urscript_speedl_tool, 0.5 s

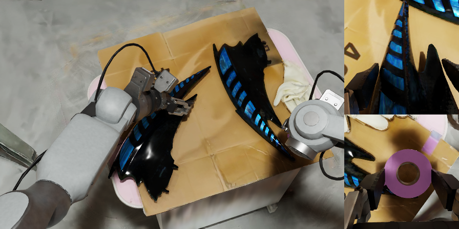R 321 966 448, 21 93 31, 82 1 -57, 57. L 24 991 583, 50 70 51, 75 -6 -65, 77. Camera 1039, 0 88 47, 100 0 0

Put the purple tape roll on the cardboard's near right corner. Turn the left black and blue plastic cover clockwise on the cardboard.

speedl(in_tool([0.000, 0.023, 0.049, 0.00, 0.00, 0.00]), a=5) # right
rq_move(156) # right
speedl(in_tool([-0.012, 0.032, 0.019, -0.16, -0.03, 0.16]), a=5) # left
rq_move(103) # left
